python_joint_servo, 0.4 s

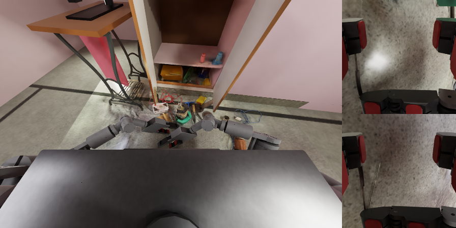R joints 134 -83 11 71 79 -50 39, 351 53 86, -17 64 -75, -10 74 66, 106. L joints -100 -83 143 -88 -33 50 -53, 498 -12 90, 17 -67 -73, 5 -73 68, 106. Torso joints 10. Base. Camera 139 1 931, 54 0 -84, 0 -100 0
right.servo_j([2.330, -1.444, 0.185, 1.246, 1.373, -0.877, 0.680])
right.gripper.move(0.106)
left.servo_j([-1.746, -1.449, 2.494, -1.534, -0.584, 0.873, -0.926])
left.gripper.move(0.106)
torso.move(0.010)
base.move(0.000, 0.000, 0.000)

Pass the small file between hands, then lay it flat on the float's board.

base.move(0.000, 0.019, 0.000)
